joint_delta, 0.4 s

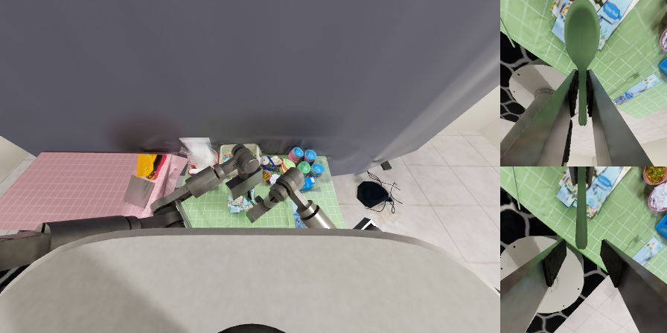R joints 124 -96 -130 -88 17 106 9, 342 -51 196, 16 11 -98, 60 -80 1, 44. L joints -115 -113 144 -66 -17 98 -96, 414 7 186, -14 -10 -99, 61 -80 0, 9. Torso joints 87. Base. Camera 64 2 973, 57 0 -82, 0 -100 1

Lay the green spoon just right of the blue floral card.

R518489509494502523500499 L495505540457471528453491 B500500500
